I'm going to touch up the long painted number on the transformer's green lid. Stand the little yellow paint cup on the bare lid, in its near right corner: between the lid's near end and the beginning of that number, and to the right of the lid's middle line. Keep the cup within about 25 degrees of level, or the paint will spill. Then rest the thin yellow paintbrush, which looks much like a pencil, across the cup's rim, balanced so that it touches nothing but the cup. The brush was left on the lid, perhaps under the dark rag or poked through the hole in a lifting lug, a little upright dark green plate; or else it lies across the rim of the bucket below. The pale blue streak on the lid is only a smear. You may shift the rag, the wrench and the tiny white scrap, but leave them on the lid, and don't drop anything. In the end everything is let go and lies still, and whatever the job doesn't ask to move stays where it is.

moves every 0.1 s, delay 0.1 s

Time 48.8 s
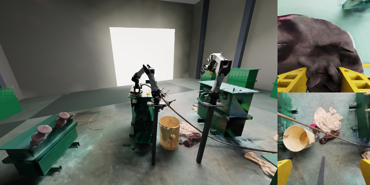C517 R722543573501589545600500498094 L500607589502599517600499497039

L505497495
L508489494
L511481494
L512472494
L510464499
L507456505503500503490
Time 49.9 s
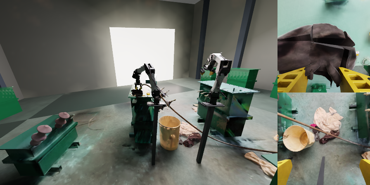C517 R722543573501589545600500498094 L504589587506600508600494496039

L496441522509499505490
L499465515506499503476
L501481511504499502500
L502487508503499502500
L502486508504499502500
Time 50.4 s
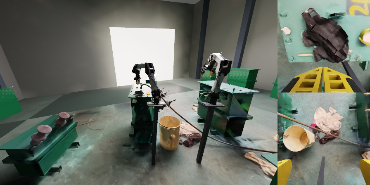C517 R722543573501589545600500498094 L503578590504599512600497496000

L502484508504499502500
L502484507504499502500
L502487506503499502500
L501492503
L501494501
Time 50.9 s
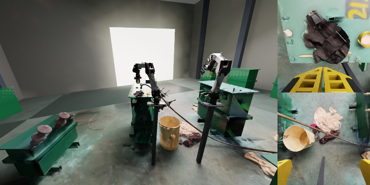C517 R722543573501589545600500498094 L503576592502599514600498497000

L500496500
L500497499
L500497499
L500497499
L500497500
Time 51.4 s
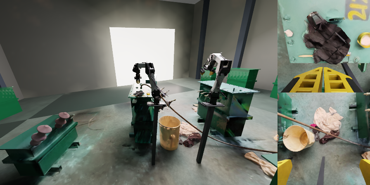C517 R722543573501589545600500498094 L503575592502599514600498498000

L500497500
L500497500
L500498500
L500498500
L500498500
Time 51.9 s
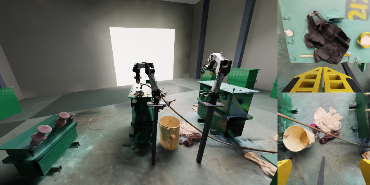C517 R722543573501589545600500498094 L503575592502599514600498498000

L500498500
hold
L500498500
L500498500
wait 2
L504503501501494500514
L507509502500487500510
L513520503499475499525
L517531502496466497517
L519538501495459496528
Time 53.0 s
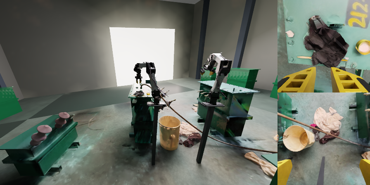C517 R722543573501589545600500498094 L506577595498599517599500514028

L518539500495455497520
L517536498495453497528
L516534498496452498519
L511529498497459499517
L509527496496465499509
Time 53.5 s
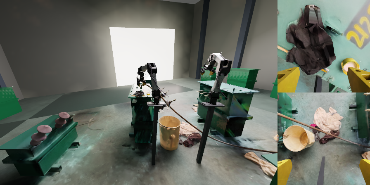C517 R722543573501589545600500498094 L514588597493599512580499560070

L503521494496476499505
L500518494496485500500
L498517494496492500500
L499517494496495500500
L500517494496497499500
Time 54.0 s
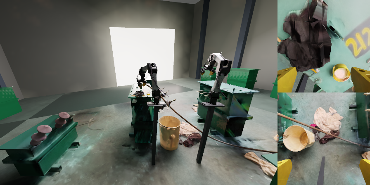C517 R722543573501589545600500498094 L515589597491599511568498574075

L500517494496498499500
L500514495496499499500
L499510497497499500500
L499508498
L499508499
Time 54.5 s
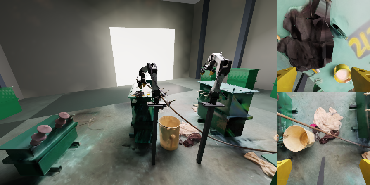C517 R722543573501589545600500498094 L515591596490599508566500575075

L500506499
L500504499
hold
hold
hold
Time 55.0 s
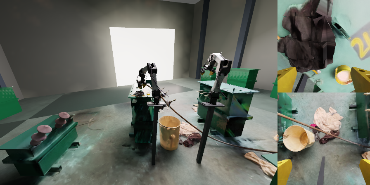C517 R722543573501589545600500498094 L515593596491599507566501575075

L501513500
L501526500
L503536498
L504540497
L505533497
L505526497
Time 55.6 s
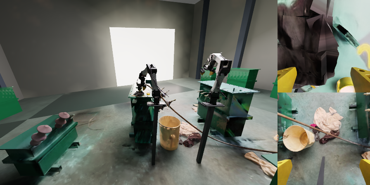C517 R722543573501589545600500498094 L515607596491599507566501575075

L503517499
L503514500
L504514499
L505515498
L505514497498500497500
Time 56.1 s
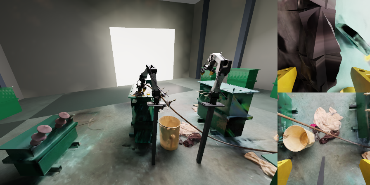C517 R722543573501589545600500498094 L514609596487599508566502575075

L506513497498500496500
L506513497498500496500
L506513497498501496500
L506513497498501496500
L506513497498501496500
L506513497498501496500
L506513497498500496500
L506512497498501496460
L506512497498501496460
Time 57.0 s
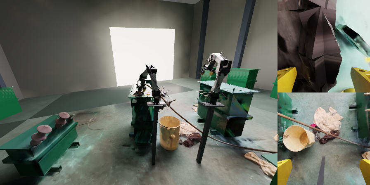C517 R722543573501589545600500498094 L514610596485599508566504575055

L509513498499501494460
L510514496498501494460
L509514495497501494460
L509514495497501494460
L509514495497501494460
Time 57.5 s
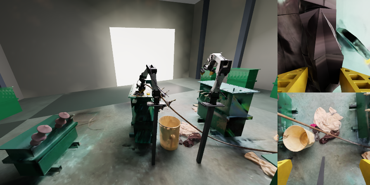C517 R722543573501589545600500498094 L514609597485598509566503575041

L509514495497501494490
L509514495497501494490
L509514495497501494490
L509514495497501494490
L509514495497501494490
L509514495497501494490
L509514495497501494490
L509514495497501494490
L509514495497501494490
L509514495497501494490
L509514495497501494490
L510514495497501494490
L509514495497501494490
L509514495497501494490
L509514495497501494490
L509514495497501494490
L509514495497501494490
L509514495497501494490
L509514495497501494490
L509514495497501494490
L509514495497501494490
L510514495497501494490
L510514495497501494490
L510514495497501494490
L509514495497501494490
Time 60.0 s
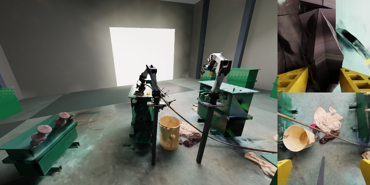C517 R722543573501589545600500498094 L513609597485598509566503575040

L509514494497501494490
L510514494497501494490
L509514494497501494490
L509514494497501494490
L510514494497501494490
L510514494497501494490
L510515494497501494490
L510514494497501494490
L510515494497501494490
L510515494497501494490
L510514494497501494490
L510515494497501494490
L510515494497501494490
L510515493496501494490
L510515494496501494490
L510515494497501494490
L510515494497501494490
L510515493496501494490
L510515493496501494490
L510515493496501494490
L510515493496501494490
L510506493497501494490
L510498494497501494490
L510489494497501494490
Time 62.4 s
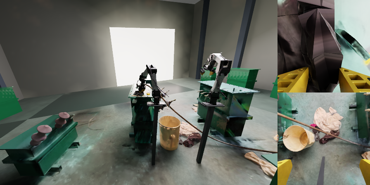C517 R722543573501589545600500498094 L513609597485598510566503575039

L509480496498501494490
L506473501500501495490
L503467507503501497463
L501459509505500498469
L500451509505500498500
